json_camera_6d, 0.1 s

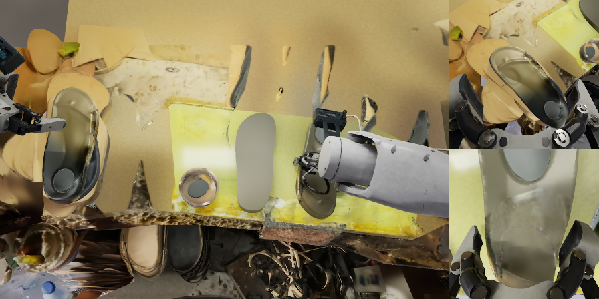R 223 40 935, 0 6 100, 98 18 -1, 106. L -327 -83 703, 47 -24 85, 77 57 -27, 121. Camera 868, 6 -39 -92
{"right": {"position": [0.223, 0.040, 0.935], "rotation": [0.180, -0.982, 0.060, 0.984, 0.179, -0.010], "gripper": 0.106}, "left": {"position": [-0.327, -0.083, 0.703], "rotation": [0.423, -0.784, -0.453, 0.773, 0.574, -0.271], "gripper": 0.121}}

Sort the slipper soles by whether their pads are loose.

{"right": {"position": [0.225, 0.037, 0.935], "rotation": [0.178, -0.983, 0.051, 0.984, 0.178, -0.011], "gripper": 0.065}, "left": {"position": [-0.335, -0.090, 0.692], "rotation": [0.445, -0.696, -0.564, 0.704, 0.661, -0.260], "gripper": 0.122}}
